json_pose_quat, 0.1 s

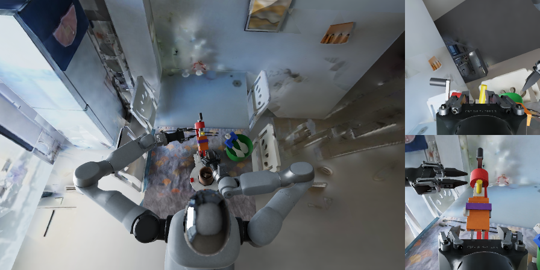R 458 -10 282, 85 35 -40, 34 -93 -11, 73. L 549 55 354, 34 -93 -11, -87 -26 -42, 31. Camera -87 26 1425, 50 -1 -87, 3 -100 2
{"right": {"position": [0.458, -0.010, 0.282], "rotation": [0.138, -0.828, -0.116, -0.531], "gripper": 0.073}, "left": {"position": [0.549, 0.055, 0.354], "rotation": [0.255, 0.502, -0.551, 0.616], "gripper": 0.031}}

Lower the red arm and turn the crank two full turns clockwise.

{"right": {"position": [0.443, -0.041, 0.286], "rotation": [0.156, -0.821, -0.155, -0.527], "gripper": 0.074}, "left": {"position": [0.548, 0.054, 0.361], "rotation": [0.278, 0.534, -0.524, 0.603], "gripper": 0.032}}
